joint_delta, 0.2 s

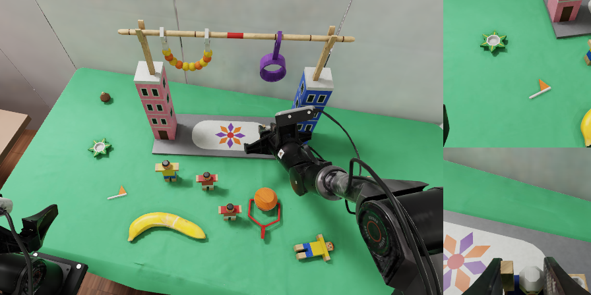R joints 25 113 -51 -4 -28 1, 449 -91 97, 77 40 -50, 46 -89 -2, 26. L joints 1 1 -29 -2 69 -2, 99 302 240, 80 -1 -61, 2 -100 4, 100. Camera 10 -66 724, 49 11 -86, 21 -98 0

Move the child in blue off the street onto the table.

R550460573708444418474
